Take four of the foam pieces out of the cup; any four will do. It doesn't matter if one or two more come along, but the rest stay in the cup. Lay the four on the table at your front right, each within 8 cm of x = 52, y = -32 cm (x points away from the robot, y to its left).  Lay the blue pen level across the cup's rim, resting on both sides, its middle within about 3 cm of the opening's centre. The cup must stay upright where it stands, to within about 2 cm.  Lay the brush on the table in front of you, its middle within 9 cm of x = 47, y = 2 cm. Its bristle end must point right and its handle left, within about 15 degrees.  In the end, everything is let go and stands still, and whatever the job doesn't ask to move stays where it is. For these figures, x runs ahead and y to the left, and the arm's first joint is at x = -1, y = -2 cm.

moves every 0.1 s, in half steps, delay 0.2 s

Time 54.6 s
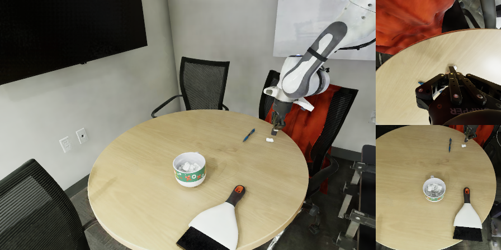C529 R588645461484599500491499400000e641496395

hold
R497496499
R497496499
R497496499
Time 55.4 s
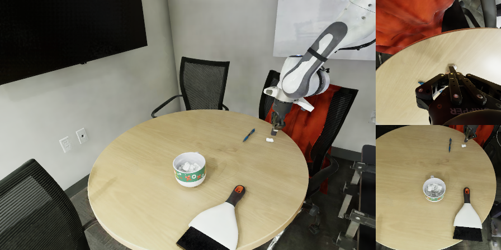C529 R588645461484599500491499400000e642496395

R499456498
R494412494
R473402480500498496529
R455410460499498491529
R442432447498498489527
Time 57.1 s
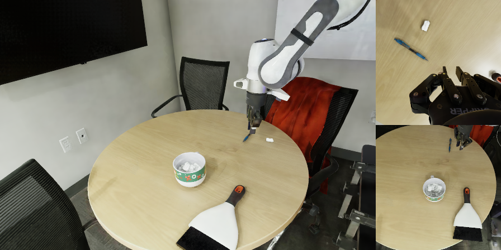C529 R555625440493600498499498400029e625483382

R440486477501500487500
R431486470501500487500
R418484465501498487500
R414486462501498487500
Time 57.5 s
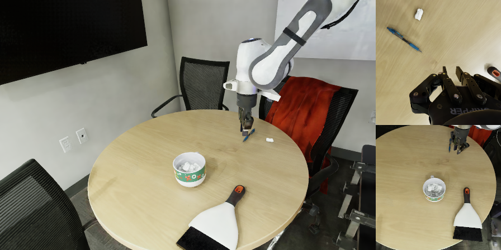C529 R546623435497600498501498400029e620483379

R412490463501498487500
R438498481502500489500
R436504482501500490500
R432506479501500490500
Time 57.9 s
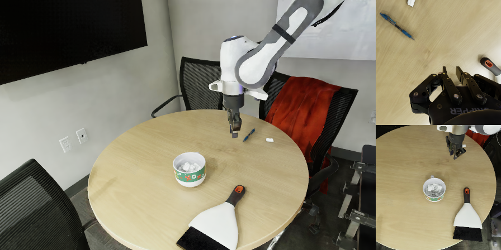C529 R534619427502600498503498400029e614483376

R421506472501498490500
R435510480501498490500
R429512474501498490500
R425516472500498488500
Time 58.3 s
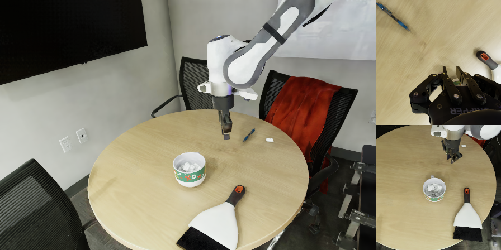C529 R526617422505600498505498400029e608485374

R416516468501498487500
R407522462501498487500
R402526458501496487500
R409530461500496486500
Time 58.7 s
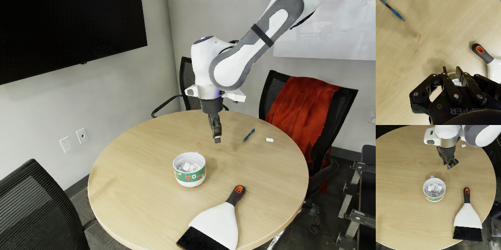C529 R517616416510600498508497400029e602489373

R429530474501498487500
R437532483502500489500
R446532487502500492500
R450530489502500492500
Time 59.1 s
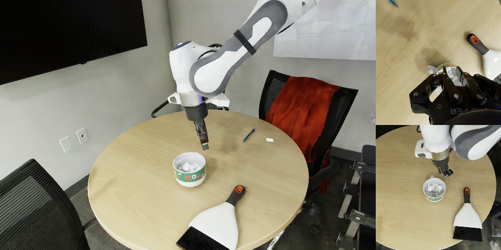C529 R506617409515599498511497401029e594495370

R455528489502500492500
R460526490502500492500
R466524491503500493500
R470524493503500493500
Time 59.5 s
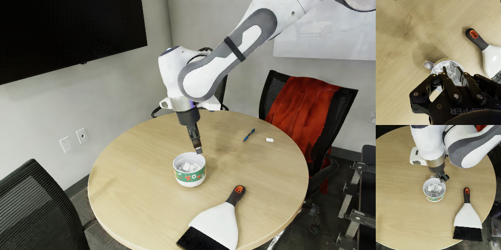C529 R500619406518598498512496401029e590500369

R471524492501502494500
R472522494501502494500
R473522491501502494500
R477522493
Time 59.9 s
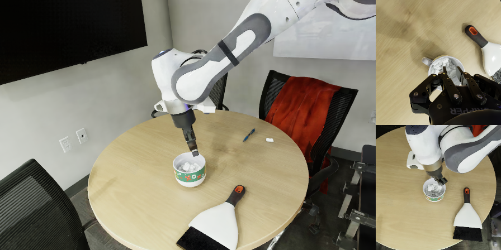C529 R497620404519598498513496401029e587504368

R482520495
R487520499
R490518499
R493518500
